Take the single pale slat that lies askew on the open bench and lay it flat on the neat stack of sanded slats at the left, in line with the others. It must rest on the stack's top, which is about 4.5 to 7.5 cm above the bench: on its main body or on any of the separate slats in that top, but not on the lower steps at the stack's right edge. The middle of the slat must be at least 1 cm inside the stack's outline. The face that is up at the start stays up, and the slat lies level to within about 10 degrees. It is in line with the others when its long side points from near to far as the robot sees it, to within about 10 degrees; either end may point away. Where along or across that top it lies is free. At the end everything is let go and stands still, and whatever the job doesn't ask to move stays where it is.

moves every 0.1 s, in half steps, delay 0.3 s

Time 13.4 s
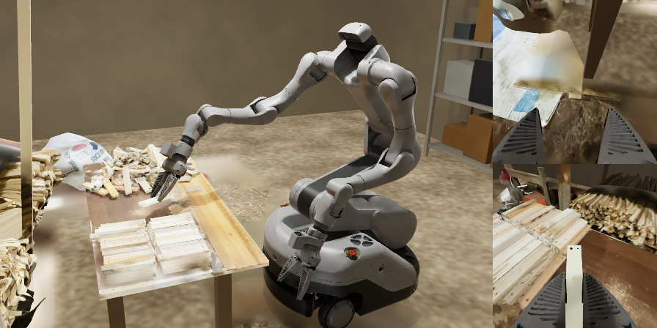C520 R409696684457569442420500559029e523635762 L536760629457588478454500589119e645656671 E500536

R503488429493524501490e518488439
R511490431496522500490e520486440
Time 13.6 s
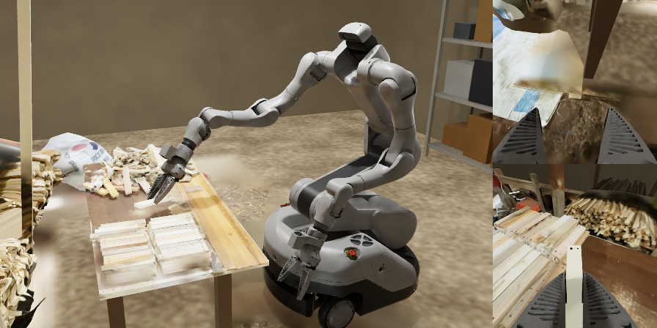C520 R408695677451567444425501566029e525635757 L536760629457588478454500589119e645656671 E500536

R519492438496522498490e521484441
R528492442497524496490e523482442
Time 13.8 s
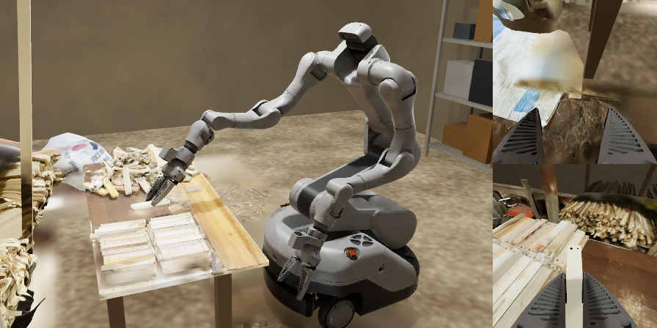C520 R407694671446565447431502573029e527634751 L536760629457588478454500589119e645656671 E500536

R537494447500522496490e524480445
R544494451501520494490e525480448
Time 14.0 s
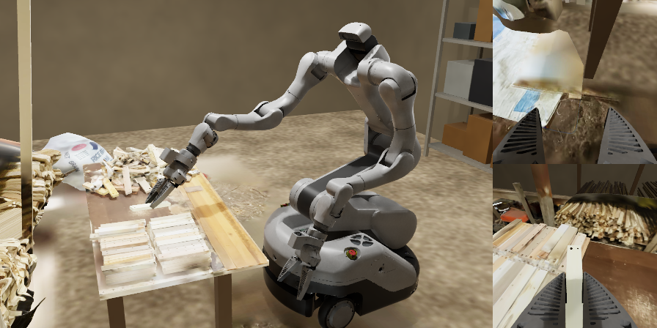C520 R408694666442565451438503578029e529633746 L536760629457588478454500589119e645656671 E500536

R547494457502518492490e525478452
R549494462504516493490e523478456
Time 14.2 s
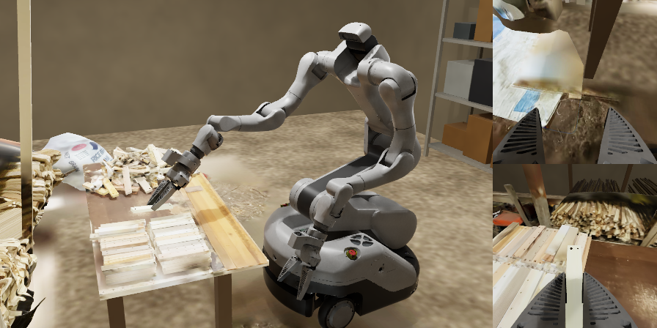C520 R411694661439566457445504583029e532631740 L536760629457588478454500589119e645656671 E500536

R552496469505514494490e522480462
R551496472505512494490e521482468
